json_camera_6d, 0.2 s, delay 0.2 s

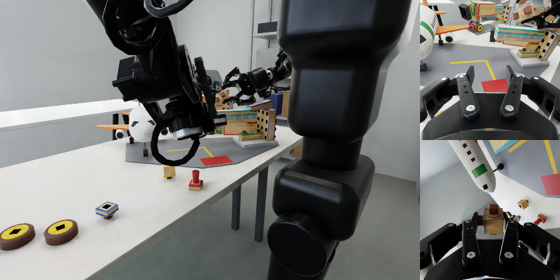R 43 -149 779, -88 42 -22, 46 88 -13, 43. L -26 -37 654, 4 2 100, 99 -15 -3, 55. Camera 296, 0 -96 -29
{"right": {"position": [0.043, -0.149, 0.779], "rotation": [-0.138, 0.220, 0.966, 0.458, 0.879, -0.134], "gripper": 0.043}, "left": {"position": [-0.026, -0.037, 0.654], "rotation": [-0.149, -0.989, 0.023, 0.988, -0.150, -0.034], "gripper": 0.055}}

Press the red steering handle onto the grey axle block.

{"right": {"position": [0.038, -0.145, 0.767], "rotation": [-0.077, 0.401, 0.913, 0.449, 0.831, -0.328], "gripper": 0.000}, "left": {"position": [-0.037, 0.013, 0.610], "rotation": [-0.039, -0.994, 0.101, 0.997, -0.045, -0.057], "gripper": 0.056}}
